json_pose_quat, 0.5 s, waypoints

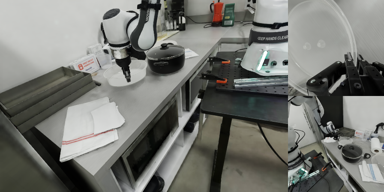R 579 126 78, 19 -26 -95, -61 73 -32, 10. Camera 117 724 439, 46 -71 -54, -88 -44 -17
{"arm": {"position": [0.579, 0.126, 0.078], "rotation": [0.045, -0.336, 0.928, -0.154], "gripper": 0.010}}

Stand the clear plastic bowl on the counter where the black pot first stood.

{"arm": {"position": [0.593, 0.130, 0.065], "rotation": [0.060, -0.340, 0.924, -0.161], "gripper": 0.000}}
